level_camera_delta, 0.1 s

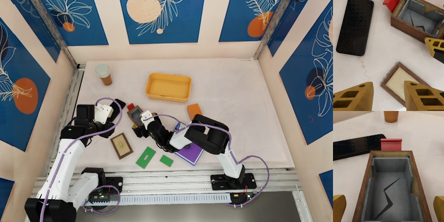R -138 906 471, -60 34 72, 78 2 63, 89. L -282 810 399, 19 82 53, 94 -1 -33, 32. Camera 961, -2 86 51, 100 2 0

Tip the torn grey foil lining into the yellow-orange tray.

R504523498497500495484 L500500500500500500499
